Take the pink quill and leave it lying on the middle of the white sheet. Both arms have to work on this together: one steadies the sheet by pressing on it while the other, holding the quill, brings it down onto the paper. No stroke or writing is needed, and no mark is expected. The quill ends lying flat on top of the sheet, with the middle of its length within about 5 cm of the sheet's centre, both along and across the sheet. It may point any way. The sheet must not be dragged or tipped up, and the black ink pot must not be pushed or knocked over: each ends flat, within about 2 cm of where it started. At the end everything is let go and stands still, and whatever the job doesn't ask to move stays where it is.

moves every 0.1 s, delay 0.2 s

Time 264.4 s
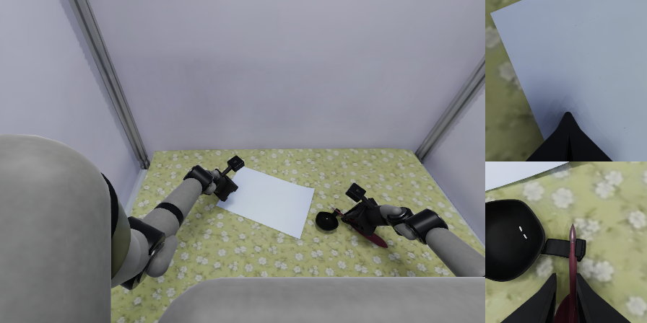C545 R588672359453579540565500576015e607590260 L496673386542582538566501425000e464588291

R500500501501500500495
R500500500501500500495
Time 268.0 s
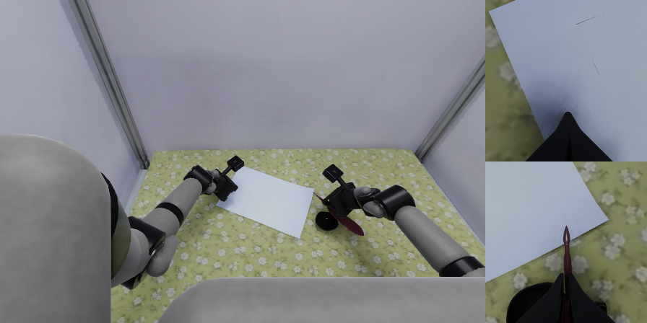C545 R566661369463580547579501561004e598595265 L496673386542582538566501425000e464588291

R447494533502514500500
R445494531501514500500
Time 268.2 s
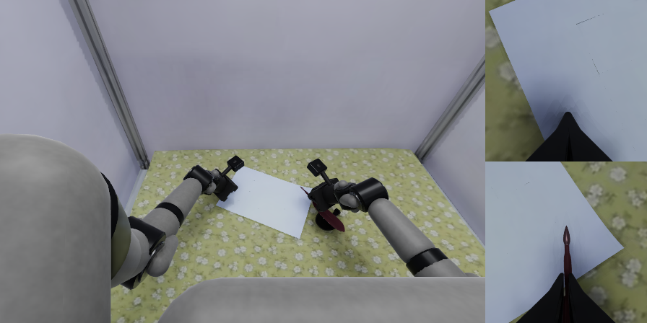C545 R556661375468580551585501553004e589599270 L496673386542582538566501425000e464588291

R446494530501513500500
R449494529501512500500
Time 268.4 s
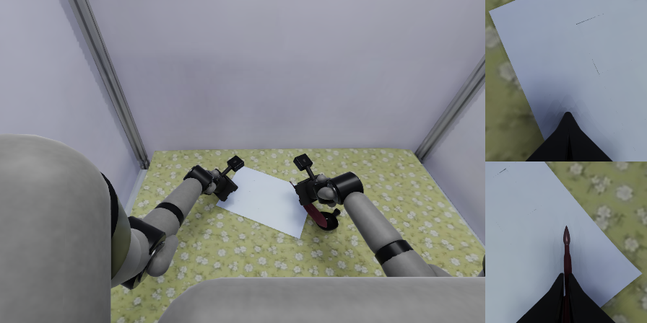C545 R546662379474580553590501543004e578601275 L496673386542582538566501425000e464588291

R455500526501510500500
R460504523502508501500
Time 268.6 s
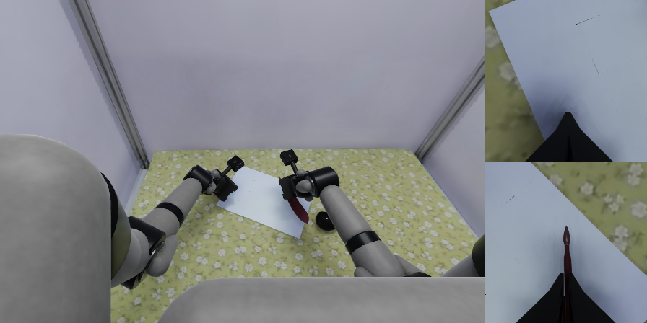C545 R536662384479581555594500535004e567600280 L496673386542582538566501425000e464588291

R473510519502505500500
R480515514
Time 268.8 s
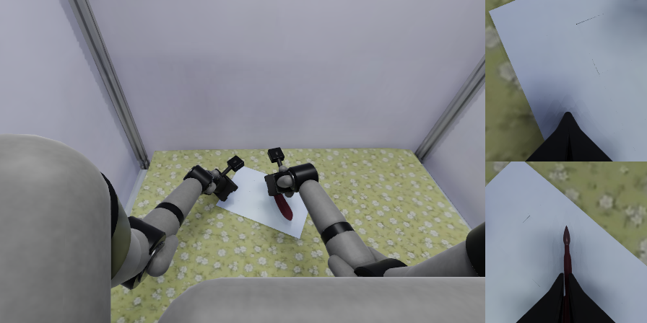C545 R528664387482581556596501529004e558598284 L496673386542582538566501425000e464588291

R489515510
R495512508
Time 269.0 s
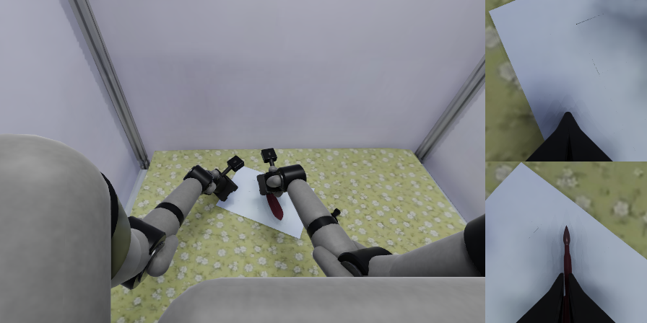C545 R524669389483581556596502527004e554596288 L496673386542582538566501425000e464588291

R497506507
R497503505
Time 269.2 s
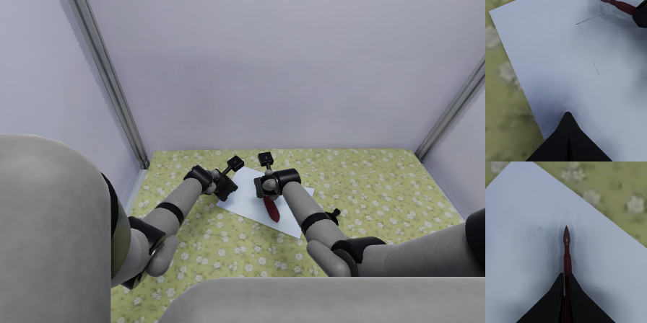C545 R524673389484581556596501526004e552593291 L496673386542582538566501425000e464588291

R498502503
R499500502
